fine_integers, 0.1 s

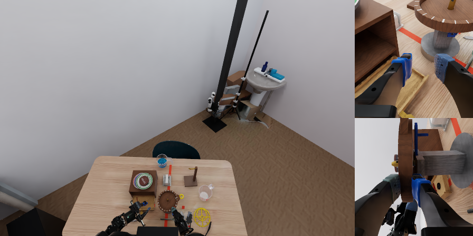R 222 -45 116, 85 53 -7, -6 -4 -100, 16. L 241 121 103, 60 -74 -30, -77 -63 1, 29. Camera -54 -70 1204, 71 1 -71, 2 -100 1
22216,-4549,11608,-14860,8245,-7687,1552,24052,12062,10326,19842,-9343,14439,2924

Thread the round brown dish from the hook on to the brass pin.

22234,-4432,11509,-14816,8281,-7712,0,24047,12053,10326,19838,-9347,14429,2966
